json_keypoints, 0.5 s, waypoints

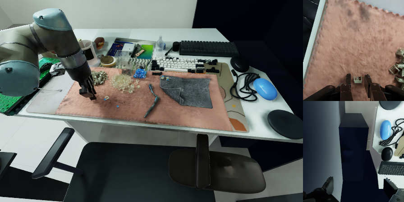R 374 -649 419, 48 1 -88, -1 100 0, 88. L 336 304 29, 0 0 -100, 97 25 0, 27. Camera -45 6 482, 62 7 -78, 7 -100 -3
{"right": {"points": [316.1, -650.5, 524.3, 374.6, -703.2, 419.0, 373.5, -595.6, 419.5]}, "left": {"points": [336.4, 304.5, 149.1, 359.3, 309.7, 29.1, 313.6, 298.1, 29.2]}}

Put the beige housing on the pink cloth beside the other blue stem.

{"left": {"points": [336.7, 304.3, 145.2, 346.3, 306.2, 25.2, 326.9, 301.2, 25.2]}}
